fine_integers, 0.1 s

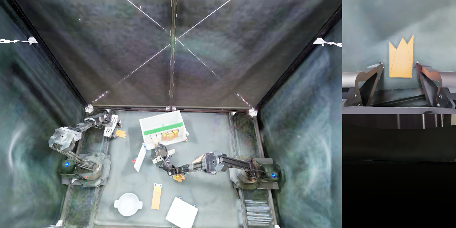R 159 80 25, 85 47 -23, -49 87 -1, 12. L 249 349 13, -3 -22 -98, -98 22 -2, 59. Camera -238 6 1242, 46 0 -89, 2 -100 2
15919,7990,2475,-4645,17525,3503,1243,24927,34917,1306,18585,-23200,2235,5894

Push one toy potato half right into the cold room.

19097,9486,2754,-4564,17425,3550,1191,24668,34988,705,18522,-23233,2155,5838
